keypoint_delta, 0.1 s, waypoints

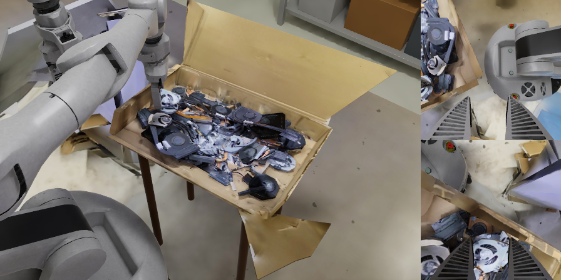R -152 1054 973, -1 100 9, 2 -9 100, 63. L -332 922 857, 12 98 -17, -83 0 -56, 63. Camera 1124, 0 79 61, 100 0 0

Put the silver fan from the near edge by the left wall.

R499500498500500485500498514 L500501500496499496502500503
